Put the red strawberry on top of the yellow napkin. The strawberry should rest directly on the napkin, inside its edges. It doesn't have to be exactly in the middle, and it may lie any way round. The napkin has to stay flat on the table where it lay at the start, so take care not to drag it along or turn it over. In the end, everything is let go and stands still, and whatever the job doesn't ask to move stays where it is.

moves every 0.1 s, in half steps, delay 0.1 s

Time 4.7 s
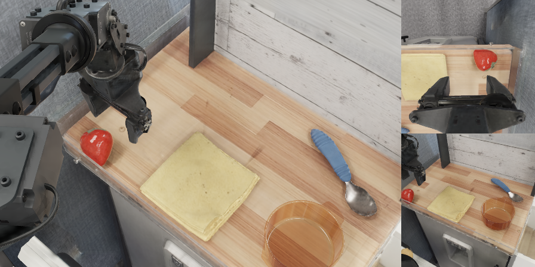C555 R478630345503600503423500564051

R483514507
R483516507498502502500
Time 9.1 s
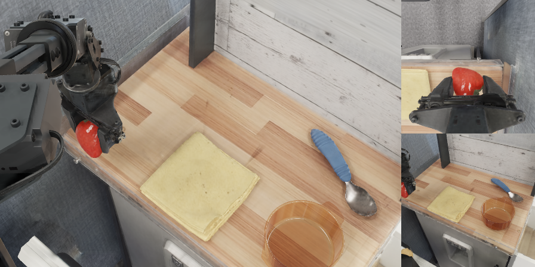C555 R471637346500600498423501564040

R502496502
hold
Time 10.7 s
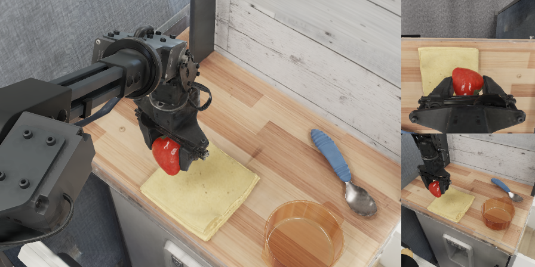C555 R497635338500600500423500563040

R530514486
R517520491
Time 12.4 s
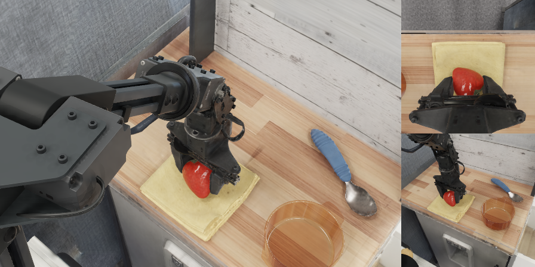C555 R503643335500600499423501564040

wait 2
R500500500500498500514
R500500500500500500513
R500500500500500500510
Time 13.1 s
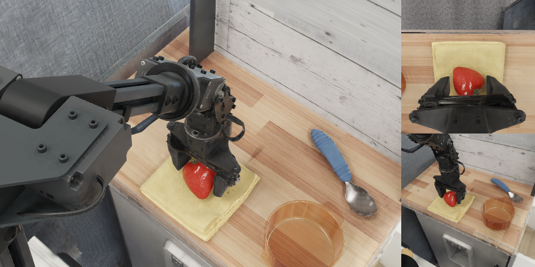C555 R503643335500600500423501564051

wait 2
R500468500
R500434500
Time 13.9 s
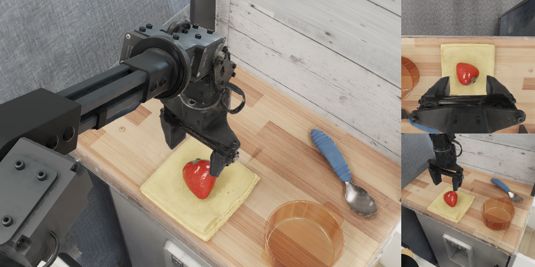C555 R502628334499600499423500563051

R502494498
R502496498
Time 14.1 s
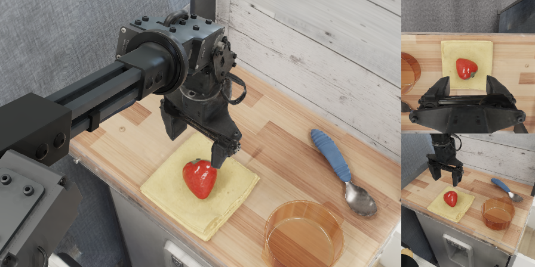C555 R502626335499600500423499563051

R502496498
R502496498
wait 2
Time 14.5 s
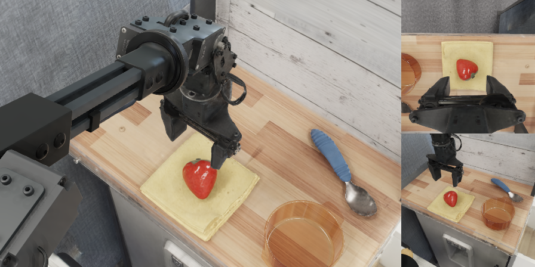C555 R502626335499600500423500563051

hold
hold
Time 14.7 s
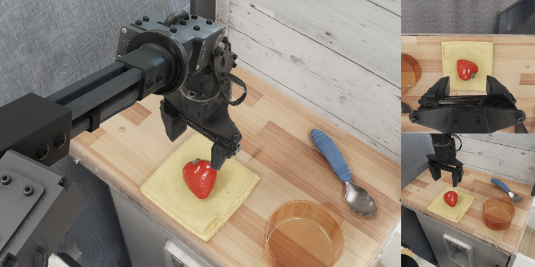C555 R502626334499600499423500563051

hold
hold
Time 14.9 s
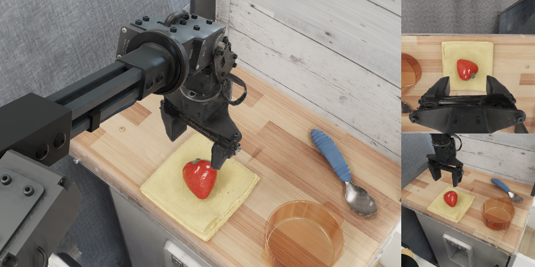C555 R502626334499600499423500563051

hold
hold
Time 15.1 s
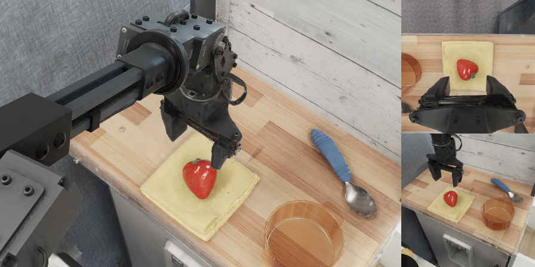C555 R502626334499600499423500563051

hold
hold
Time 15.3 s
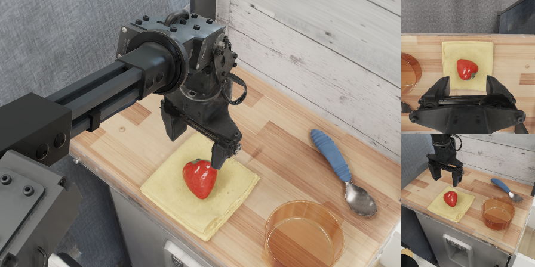C555 R502626334499600499423500563051

hold
hold
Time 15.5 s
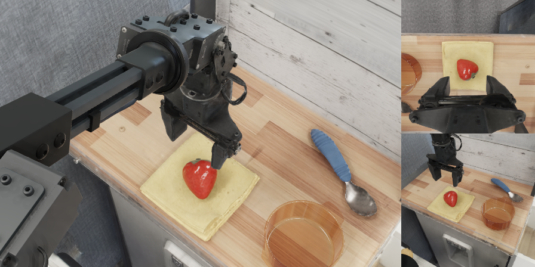C555 R502626334499600499423500563051

hold
hold
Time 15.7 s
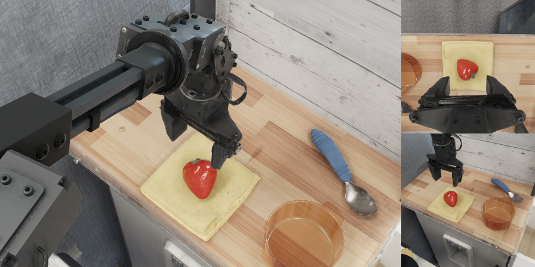C555 R502626334499600499423500563051

done
